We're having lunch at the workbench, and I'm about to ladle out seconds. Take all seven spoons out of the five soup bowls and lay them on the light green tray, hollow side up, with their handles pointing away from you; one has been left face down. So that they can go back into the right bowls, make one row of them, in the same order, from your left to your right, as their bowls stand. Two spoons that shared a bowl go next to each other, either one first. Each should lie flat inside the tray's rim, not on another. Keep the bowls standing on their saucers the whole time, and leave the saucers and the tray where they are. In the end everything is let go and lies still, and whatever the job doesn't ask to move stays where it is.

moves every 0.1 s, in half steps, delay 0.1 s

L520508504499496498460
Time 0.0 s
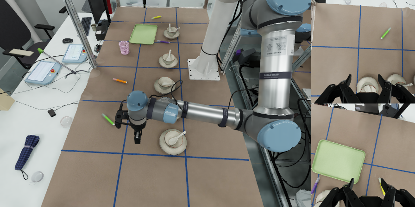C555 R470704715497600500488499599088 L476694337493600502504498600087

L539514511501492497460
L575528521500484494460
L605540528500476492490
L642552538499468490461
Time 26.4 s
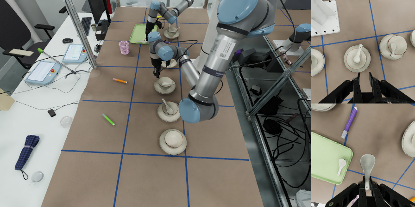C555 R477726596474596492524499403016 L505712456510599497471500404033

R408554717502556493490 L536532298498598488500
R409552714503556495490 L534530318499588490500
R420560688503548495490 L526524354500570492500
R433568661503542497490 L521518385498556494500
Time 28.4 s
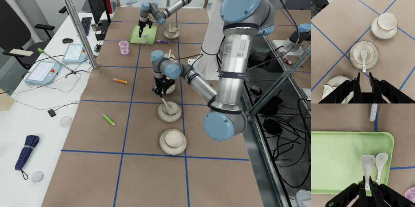C555 R459744639477597503486500401016 L511718420513599489421504439033

R497542499494502508490 L512582490
R498540501495502506490 L511580488
R501538502 L511572488
R501526504 L510552491
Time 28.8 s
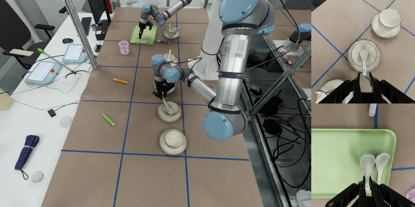C555 R458748638474597501485497401016 L512726419513598487421503439033

R501516502 L506534494
R501508502501500502514 L505520496498500501466
R500504500501500502513 L503512497498500501466
R500502500500500500513 L503508497500500500466
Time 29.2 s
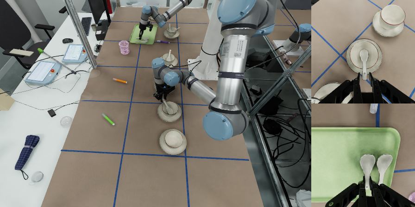C555 R459751639473596501485497401016 L513731418513598487421502439033

R501502502500500500513 L503506497
R501502502500500500506 L504504499499500498480
L502502499499500498483
R500478500 L502478499499500498483
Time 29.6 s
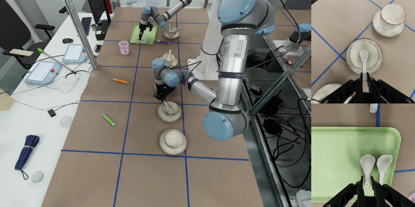C555 R458751639473596501485497401029 L513732418513598487421502439016

R500458500 L500452500500500500483
R506428473503482497506 L499406503
R511404448506466494506 L497366503
R522390403512436490506 L493326517504512501490
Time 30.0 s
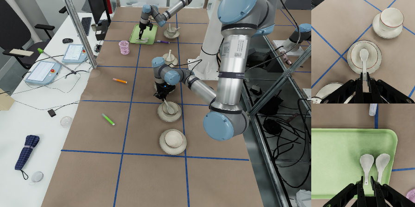C555 R459747638473596501487497401028 L513727418514598486421503439016

R531382365515410489506 L489298533511526501490
R536376332515390489500 L479320580526562502490
R541374314515378489500 L469350623539596503490
R546374304515372489500 L461404657547624509490
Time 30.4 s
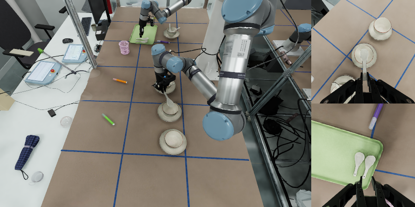C555 R462734624478598499519503402034 L512707422512599489414505448016

R547374299514368490500 L454448682553644515490
R549374299512368492500 L451478693553654523490
R548374297510366493500 L449500700551658530490
R548372297506366494500 L452510703549660537490
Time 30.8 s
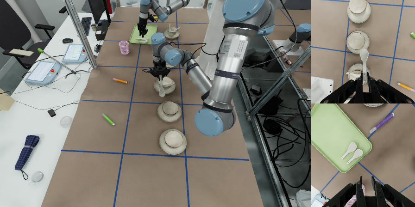C555 R467719600484599494567506426034 L507699442506600505400506503016

R550372296504364492500 L451514706547660544490
R549374299498366492500 L451516706544658553490
R550376302491368490500 L451516706542656560490
R544390319486380490500 L451516706538652568490
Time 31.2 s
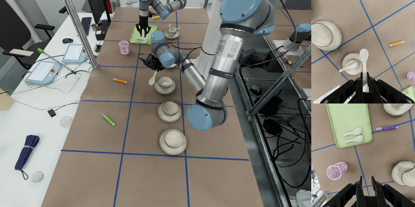C555 R473703573494599489598504480034 L500701469498596526430480569016

R541404335482390489500 L451516706536650575490
R532448375485420492500 L451514706532646584490
R524484409487444493500 L451514708530644589490
R516502445492468496500 L451514708526640599490
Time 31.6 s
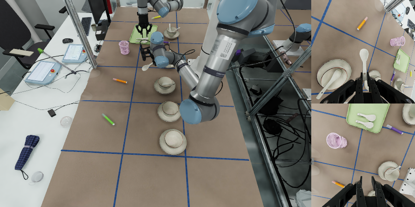C555 R477694556503598483598500518034 L495703491492591542484457589016

R509508468495482497500 L453514707524636604490
R505506482497490499500 L452514705519630609490
R503502491 L454512703518624614490
R502500493 L457510685515610608490
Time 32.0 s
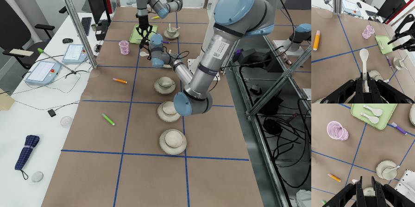C555 R479695551506598481596499529034 L488706518484579560559459570016

R501500496 L460508669513596603490
L467506636510576585490
L475504608507558571490
L483500572504538547490
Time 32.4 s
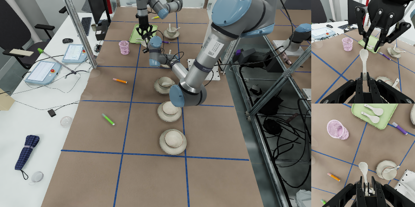C555 R479695551507598480596499529034 L484708537480568570592488538016

L489498545503522530490
L493496525503512516490
L496494514502506508490
L499494509
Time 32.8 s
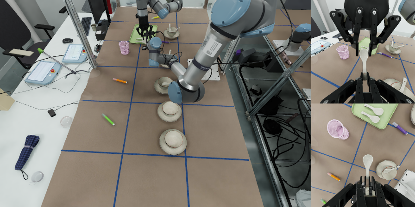C555 R479694551507598480596499530034 L482709542479565573596498530016

L498494507
L499494504
L499496503
hold
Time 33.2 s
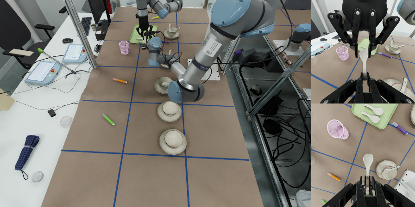C555 R479694551507598480596499530034 L482708543479564573596499529016

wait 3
R504520501506502498500
R511540501510502499500
R515564500514502498500
R517580495514502498500
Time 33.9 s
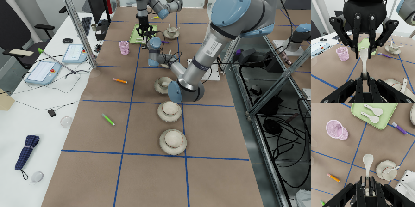C555 R480697551507598483596498529034 L482708543479564574596499529016

R515578493510502499500
R512570492506500498500
R508550493
R506536498
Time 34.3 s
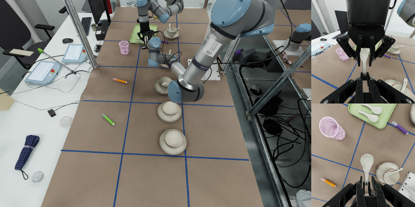C555 R481705550507599486596497528034 L482708543479564574596499529016

R502522499502500499466
R503512501502500499466
R501508502502500499466
R501506502
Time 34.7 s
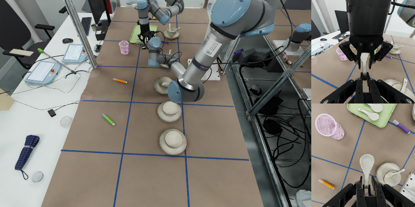C555 R481708550508599487596496528020 L482708543479564573596499529016

R501504502500500500481
R502502499500500500484
R500502500500500500484 L500500500500500500517
R500500500500500500484 L500500500500500500517
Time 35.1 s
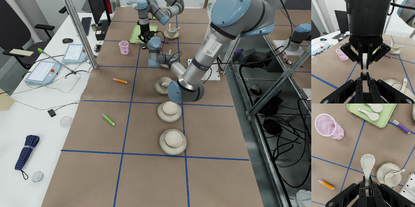C555 R481708550508599487596496528016 L482708543479564574596499529016

L500498500500500500517
L500498500500500500517
R494496521 L506486486500500500511
R488492541500502500490 L510474470
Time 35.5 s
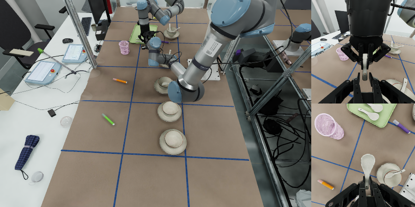C555 R482709550508599487596496528016 L482708543479564574596499529033

R481500579503524501490 L528472435491498490500
R472508611505544503490 L542472405481494481500
R464526649509574503490 L567492371466486464500
R461540678510596505490 L588508343451480450500
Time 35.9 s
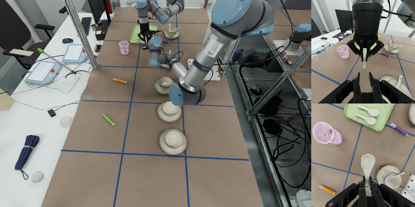C555 R480710560506599488598496517016 L486705535481569570595496530033

R457550700511614507490 L604524321440474441500
R455556713511624509490 L614534308432468435500
R453560720507630510490 L620538300426464435500
R454560724505634511490 L621538297422460436500
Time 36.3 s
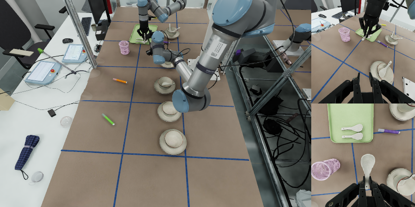C555 R475717584499600492595499470016 L498708514493587549589483543033

R452560724502636514490 L623538295417458442500
R455560725500636515490 L625536294414456447500
R453562726496636516490 L621534297414456453500
R453564728495634518490 L623534303414458458500
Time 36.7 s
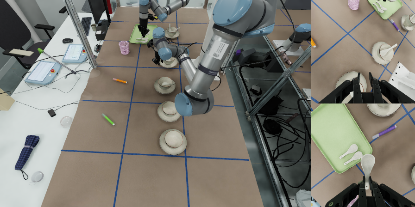C555 R469725610490599497564504423016 L512713489510598516575482564033

R454564724491632519490 L612530321420462464500
R455562721489630520490 L601528339426466471500
R461568692489612518490 L581522370439472479500
R467572665488596516490 L565516398451478484500
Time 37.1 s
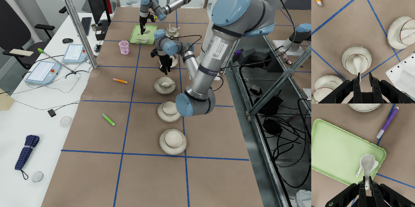C555 R464733637482598501515504401016 L525717468524596487562496579033

R477572614491566513490 L544510434467486489500
R483570574494542508490 L527506460479492494500
R490552541497524505490 L517502480489496497500
R494534521499512503490 L508500491
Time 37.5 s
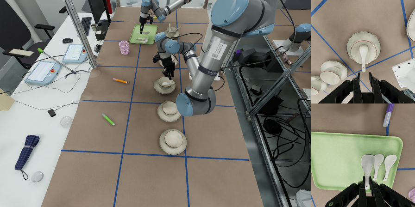C555 R461740649478598503489501401016 L529718460528593476557504582033

R497520509 L506500498
R497508503
hold
hold
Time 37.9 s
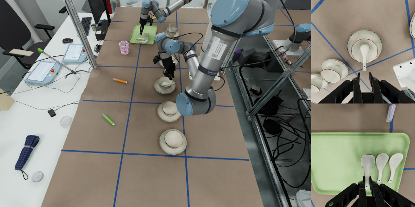C555 R461744652478597504485501401016 L530718460529592474557505582033

R497498497
R497498497
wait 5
R502510499499500496490 L503520495502500499500
R502520499497498490490 L506540492
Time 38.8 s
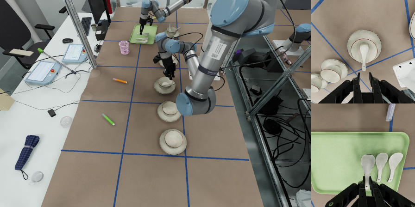C555 R461744651478597504485500401016 L530718460529592475557505582033

R504532499496498487490 L512562486
R504540499495498485490 L517578480502498499500
R503538501496500489490 L517576480
R501534502498500492490 L517568480
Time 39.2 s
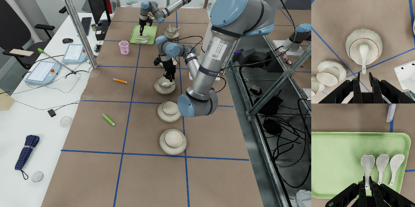C555 R461748651483598502486500401016 L532725459529593476557504582033

R501524502 L512550486
R501516502 L509532489
R502510499499500498514 L506520492499500498466
R502506499499500498513 L503512495499500498466
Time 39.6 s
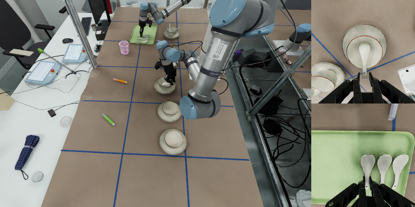C555 R461750651484599502486499401016 L533730458529593476556503583033

R500502500500500500513 L503506495499500498466
R499500498500500500513 L501504497
R499498498500500500506 L501502497500500500480
L501502497500500500484
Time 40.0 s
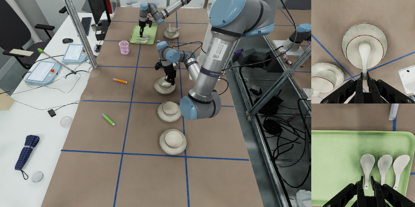C555 R461751651485599501486499401029 L533731457530593476556503583016

R500476500503500503500 L499478498500500500484
R500452500506500505500 L500456500500500500484
R518420478495500512506 L500410500
R536394460486500517506 L497372503
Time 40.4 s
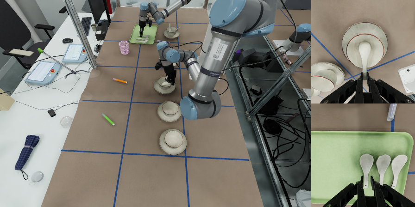C555 R461748650484599502486500401028 L534729457530592476556503582016

R564372424463498524506 L491340532520516498490
R589358395444498528506 L487320559539532496490
R607350371422496524500 L478344599564554497490
R621346356405492519500 L473372630585572497490
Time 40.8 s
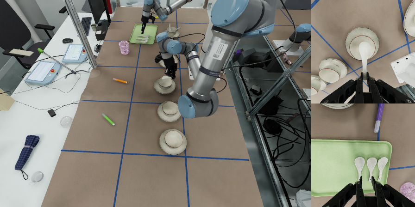C555 R467735643475596490487486402034 L533713460530593481561497579016

R631342347392486508500 L469404652598584505490
R636340345383480501500 L467424665606592511490
R639338348381474493500 L465436670608596523490
R642338356383468486500 L465442672608596531490
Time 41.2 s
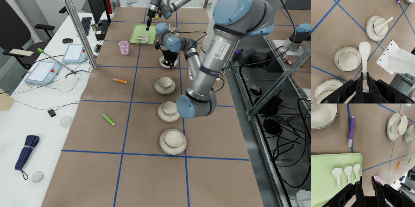C555 R483715621472578444494440420034 L529700480527595512585470544016

R644338357386464485500 L465446672608594544490
R646336355391462486500 L465446672606590553490
R647338354394462489500 L465446672606586564490
R644340357399466491500 L467446669604582572490
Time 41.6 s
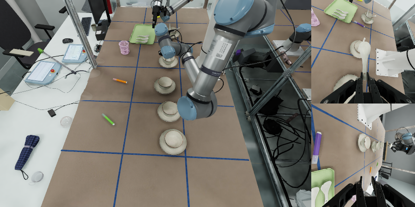C555 R497698605483550415499413450034 L525694498522589541597475501016

R627356369410472492500 L468446673601576582490
R611372378419478496500 L470446673599570589490
R579408396442484495500 L468444673595562598490
R553436408460490498500 L468444673593556603490
